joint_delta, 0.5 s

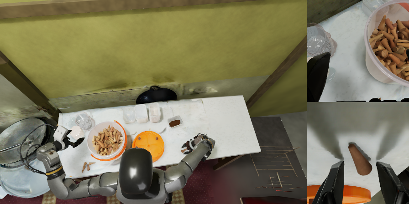R joints -67 -57 150 52 -112 62 -44, 212 -242 15, -9 51 -85, -99 -16 1, 36. L joints 20 82 62 5 -32 53 -83, 230 342 266, 68 -42 -59, -49 -87 5, 82. Camera -88 -49 1114, 52 -1 -86, -1 -100 0

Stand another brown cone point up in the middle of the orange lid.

R503508500503495498503489
